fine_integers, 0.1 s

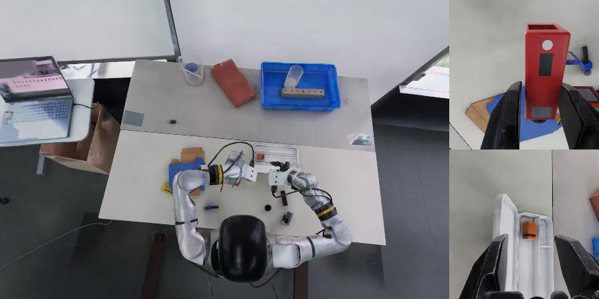R 298 -136 126, 46 55 -70, 84 -1 55, 38. L 253 27 132, -10 9 -99, -97 20 11, 26. Camera 43 50 1084, 32 0 -95, 3 -100 1
29818,-13586,12650,18690,22099,12211,3791,25287,2696,13244,19636,-24183,-2016,2589

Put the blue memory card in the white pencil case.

27689,-11717,14255,15956,21406,14518,3858,25303,2718,13242,19659,-24186,-2016,4
